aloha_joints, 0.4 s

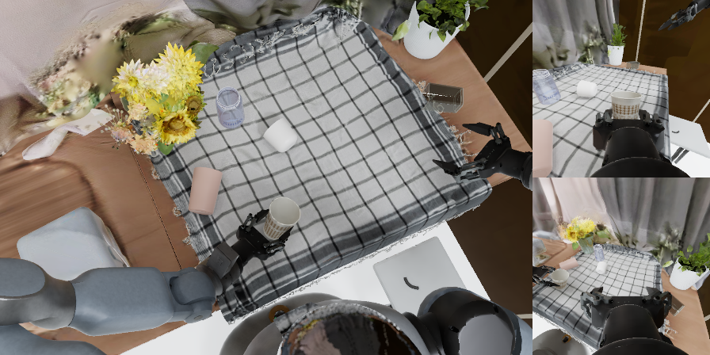R joints -129 50 109 123 50 -35 -52, 298 -442 270, 73 32 -61, 41 -91 0, 103. L joints 144 58 -61 -124 -75 -23 -25, 323 -82 91, 32 -81 -49, -92 -39 4, 64. Camera 113 48 1184, 28 -12 -95, -40 -92 0
[2.509, 1.005, -1.064, -2.163, -1.311, -0.396, -0.437, 0.62, -2.258, 0.878, 1.898, 2.144, 0.866, -0.608, -0.905, 1.00]

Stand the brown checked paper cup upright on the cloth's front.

[2.925, 1.107, -1.209, -1.792, -0.919, -0.731, -0.531, 0.22, -2.258, 0.878, 1.898, 2.144, 0.866, -0.608, -0.905, 1.00]
